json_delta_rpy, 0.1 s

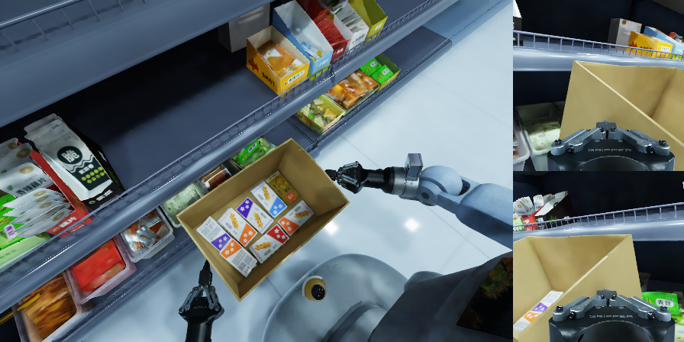R 365 -186 -69, 77 60 -21, 58 -80 -16, 0. L 365 190 -69, 77 -61 -22, -59 -80 15, 0. Camera 231 147 537, 37 -30 -88, -63 -78 0

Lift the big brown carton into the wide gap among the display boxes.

{"right": {"position": {"x": 0.5, "y": -1.8, "z": 24.7}, "rotation": {"roll": 0.2, "pitch": -1.9, "yaw": 0.5}}, "left": {"position": {"x": 0.8, "y": -0.7, "z": 23.6}, "rotation": {"roll": -0.1, "pitch": -2.0, "yaw": -0.4}}}
